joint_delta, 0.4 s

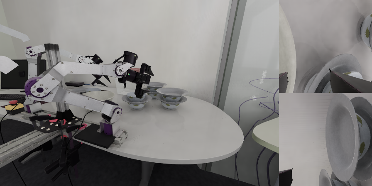R joints -25 31 25 -13 1 90, 242 -405 231, 85 -40 -35, -32 14 -94, 89. L joints -44 101 77 -25 -3 -93, 347 -33 181, 51 -42 -75, 57 -48 67, 35. Camera -372 -583 348, 90 36 -27, 37 -93 0

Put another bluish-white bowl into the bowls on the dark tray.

R500500500500500500501 L445620673406516512501
